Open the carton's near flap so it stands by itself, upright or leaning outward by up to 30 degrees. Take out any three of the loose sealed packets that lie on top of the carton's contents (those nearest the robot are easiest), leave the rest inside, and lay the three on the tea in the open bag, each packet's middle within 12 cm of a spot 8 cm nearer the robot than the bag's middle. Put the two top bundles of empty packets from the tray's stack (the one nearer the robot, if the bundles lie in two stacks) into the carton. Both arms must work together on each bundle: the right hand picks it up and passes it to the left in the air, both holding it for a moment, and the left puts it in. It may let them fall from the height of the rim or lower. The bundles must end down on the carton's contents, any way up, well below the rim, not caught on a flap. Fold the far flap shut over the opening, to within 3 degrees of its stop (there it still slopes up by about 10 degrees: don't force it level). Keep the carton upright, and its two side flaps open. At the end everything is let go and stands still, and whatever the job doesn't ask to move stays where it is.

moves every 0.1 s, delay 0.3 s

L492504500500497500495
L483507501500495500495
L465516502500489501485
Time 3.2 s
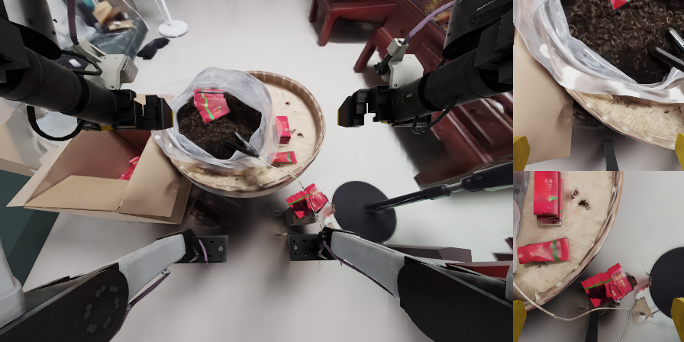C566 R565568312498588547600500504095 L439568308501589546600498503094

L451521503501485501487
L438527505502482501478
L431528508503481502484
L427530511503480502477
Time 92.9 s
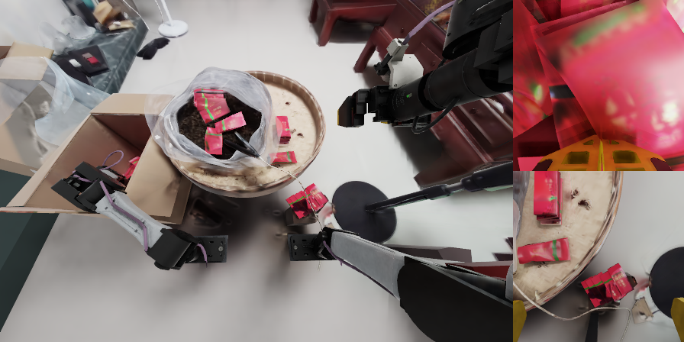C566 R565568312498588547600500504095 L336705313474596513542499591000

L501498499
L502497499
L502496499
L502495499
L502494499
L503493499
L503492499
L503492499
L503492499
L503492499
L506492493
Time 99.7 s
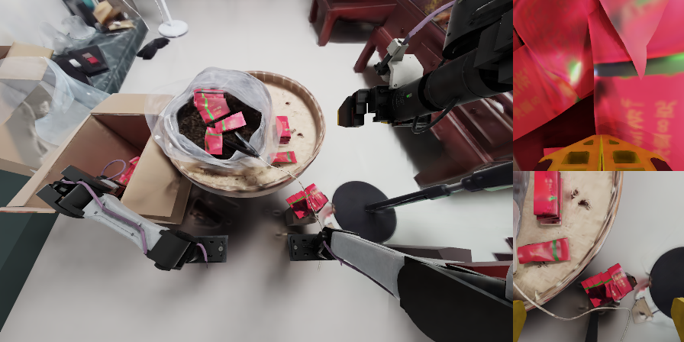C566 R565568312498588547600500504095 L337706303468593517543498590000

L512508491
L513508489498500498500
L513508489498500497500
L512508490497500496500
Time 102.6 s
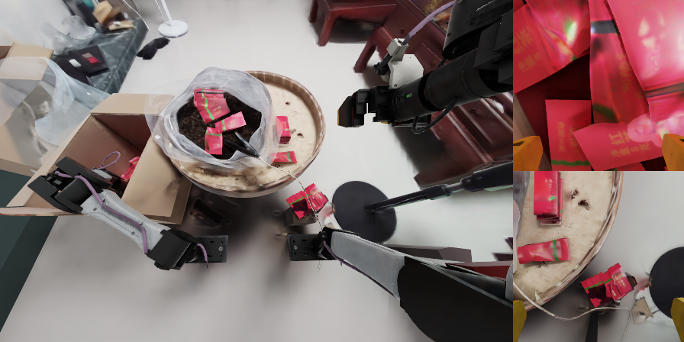C566 R565568312498588547600500504095 L343698305480598505538503593077

L483486525506500508500
L484488523506500508500
L484488523506500508500
L483488524506500508500
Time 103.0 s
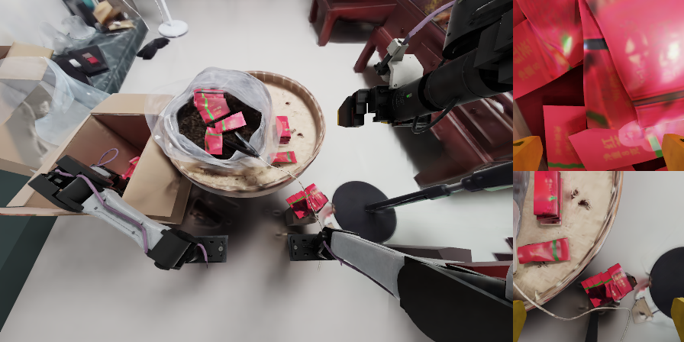C566 R565568312498588547600500504095 L342696307478597505537503593077

L483488524506501508500
L484489522506501508500
L488493515505501506500
L493496507503500503500
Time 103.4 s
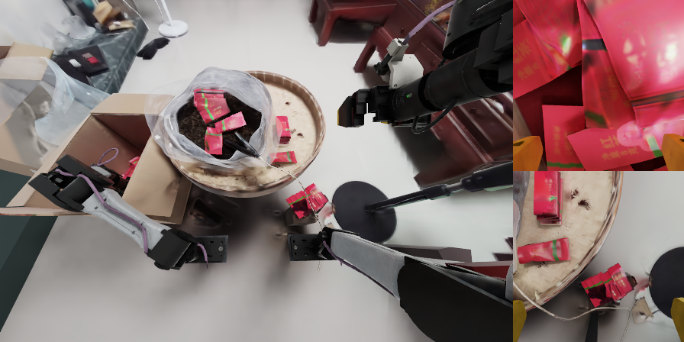C566 R565568312498588547600500504095 L341695308478597506537503593077

L495497503
L497498501
hold
hold
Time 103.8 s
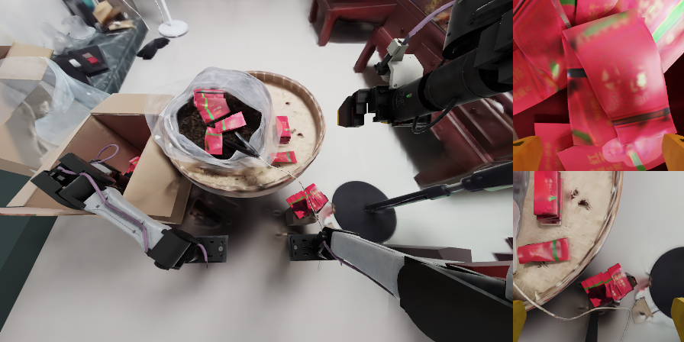C566 R565568312498588547600500504095 L339693313472596510537501593077

hold
hold
L497506496505500497495
L493510492509501493495
L489515488512501491491
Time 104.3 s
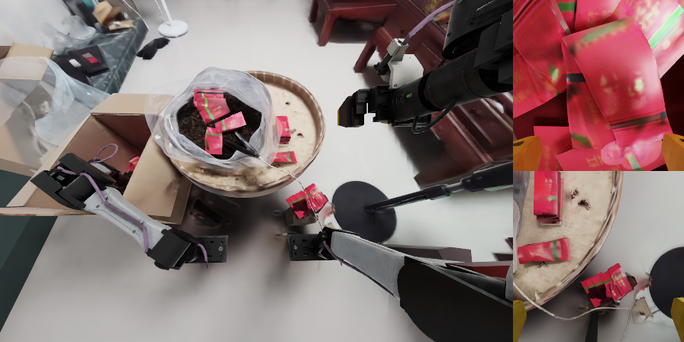C566 R565568312498588547600500504095 L338693313472595511537501593077

L489521482513501488491
L496525482512502487491
L503526487511503487491
L509526494508504490491
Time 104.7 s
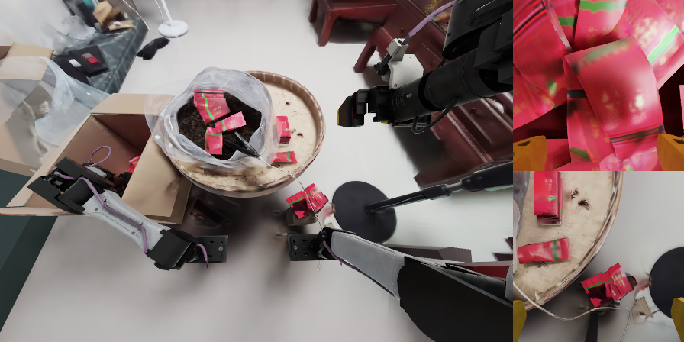C566 R565568312498588547600500504095 L333693313475595520536490593068

L512527498505504492491
L512528498502504494491
L510528497501503495491
L509521495500502496491
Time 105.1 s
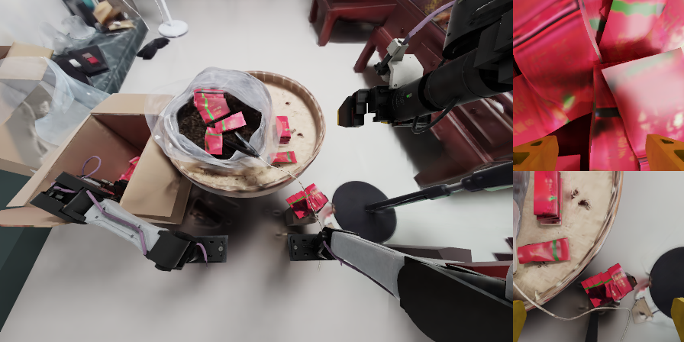C566 R565568312498588547600500504095 L330699309482594530534478591055

L508514495500502497491
L512512491499501497491
L516513489498501497491
L520514486497501497491
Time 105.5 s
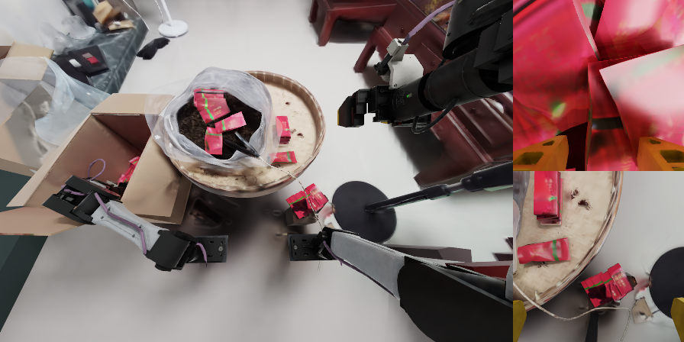C566 R565568312498588547600500504095 L331705310485593532535474590041

L523513483496501497491
L526514480495500496494
L528515479494500495500
L529516479494500494500
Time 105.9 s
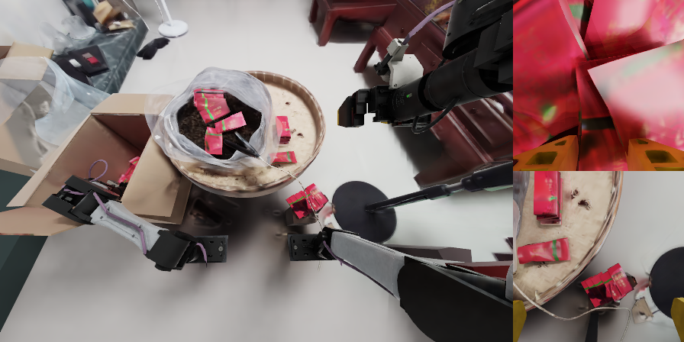C566 R565568312498588547600500504095 L331705311483592536537472589028

L531517478494500494500
L532517477493500493500
L534517477493500493500
L535517476493500492500
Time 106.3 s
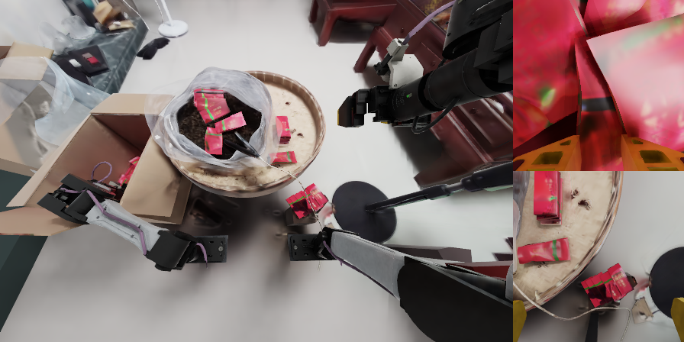C566 R565568312498588547600500504095 L334705310482591537537471588025

L537517475493500492500
L533516477493500492500
L534516477493500492500
L534516477493500491500
